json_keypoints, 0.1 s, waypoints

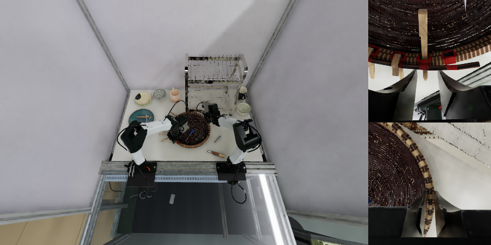R 378 -162 56, 63 27 -73, 44 -90 5, 14. L 189 101 53, 3 -6 -100, -78 -63 2, 35. Camera -190 -4 979, 50 2 -87, 1 -100 -2
{"right": {"points": [302.2, -193.9, 143.4, 370.1, -146.9, 54.8, 385.0, -177.2, 56.6]}, "left": {"points": [185.9, 107.8, 172.9, 167.8, 83.1, 53.6, 210.7, 118.0, 52.7]}}

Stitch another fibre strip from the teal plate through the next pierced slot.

{"right": {"points": [296.4, -195.8, 135.5, 362.7, -157.2, 42.7, 371.4, -175.2, 43.6]}, "left": {"points": [185.4, 108.8, 172.9, 167.3, 84.7, 53.5, 210.5, 119.6, 52.8]}}
